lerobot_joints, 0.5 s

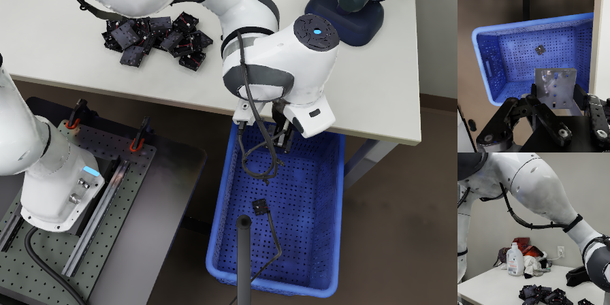R joints -37 13 -31 -129 8 139 16, 207 -495 112, -3 1 -100, 100 1 -3, 58. Camera -152 -481 831, 37 12 -92, 30 -95 0
{"j1.pos": -36.6, "j2.pos": 12.7, "j3.pos": -30.5, "j4.pos": -128.6, "j5.pos": 7.8, "j6.pos": 139.1, "j7.pos": 16.1, "grip.pos": 65}

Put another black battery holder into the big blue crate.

{"j1.pos": -36.5, "j2.pos": 12.0, "j3.pos": -30.3, "j4.pos": -129.5, "j5.pos": 8.8, "j6.pos": 140.7, "j7.pos": 16.0, "grip.pos": 20}
